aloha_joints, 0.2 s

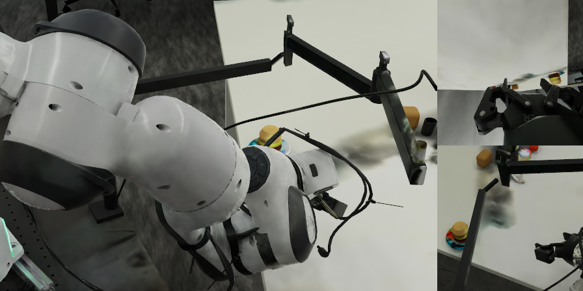R joints 17 64 41 -109 -115 194 38, 612 -115 879, 67 38 -64, -44 90 8, 88. Camera 7 -872 1614, 39 74 -55, 88 -47 0
[0.299, 1.117, 0.723, -1.910, -2.002, 3.393, 0.666, 0.99]

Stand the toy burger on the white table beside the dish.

[0.334, 1.193, 0.738, -1.866, -2.052, 3.435, 0.602, 0.99]
